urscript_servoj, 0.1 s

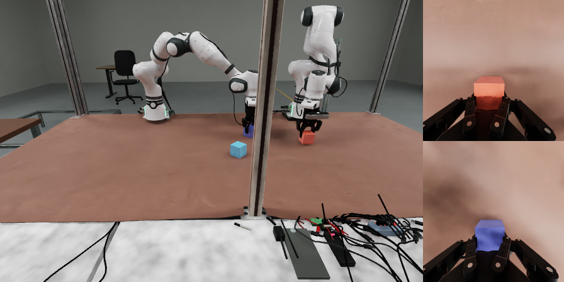R joints 49 46 18 -90 -14 133 30, 291 107 33, -4 1 -100, 67 -74 -3, 54. L joints -9 10 -8 -152 3 162 -20, 401 408 38, -1 -1 -100, 1 -100 1, 54. Camera 1584 -143 537, -91 1 -40, 1 100 0
servoj([0.8512, 0.8115, 0.3140, -1.5632, -0.2481, 2.3254, 0.5165]) # right
rq_move(100) # right
servoj([-0.1560, 0.1831, -0.1330, -2.6476, 0.0555, 2.8211, -0.3524]) # left
rq_move(99) # left

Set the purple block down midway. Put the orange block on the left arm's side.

servoj([0.8824, 0.8191, 0.2843, -1.5439, -0.2732, 2.3167, 0.5578]) # right
rq_move(216) # right
servoj([-0.1727, 0.1860, -0.1081, -2.6611, 0.0988, 2.8434, -0.3922]) # left
rq_move(213) # left
